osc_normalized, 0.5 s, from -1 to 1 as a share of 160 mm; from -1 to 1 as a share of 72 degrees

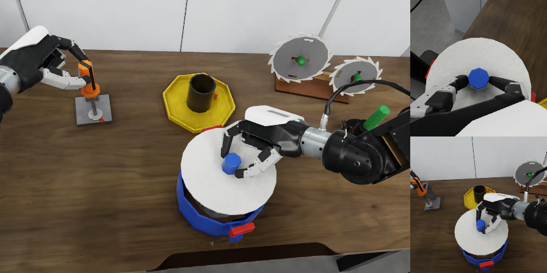R 359 3 159, -27 59 -76, 91 41 -1, 31, tips -5 116 183, -5 166 179, -14 122 115, -33 124 111, -52 127 109. L 549 259 205, 8 -82 -57, 99 2 11, 24, tips 9 123 179, 8 165 176, 17 124 114, 36 124 110, 55 128 108. Camera 84 181 724, 50 -20 -84, -16 -98 14

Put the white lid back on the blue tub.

[-0.006, -0.014, -0.081, -0.004, 0.003, -0.002, 1.00, 0.000, 0.000, 0.000, 0.000, 0.000, 0.000, 0.000, 0.000, 0.000, 0.000, 0.000, 0.000, 0.000, 0.000, 0.000, 0.000, -0.011, -0.006, 0.003, 0.001, -0.002, 1.00, 0.000, 0.000, 0.000, 0.000, 0.000, 0.000, 0.000, 0.000, 0.000, 0.000, 0.000, 0.000, 0.000, 0.000, 0.000]
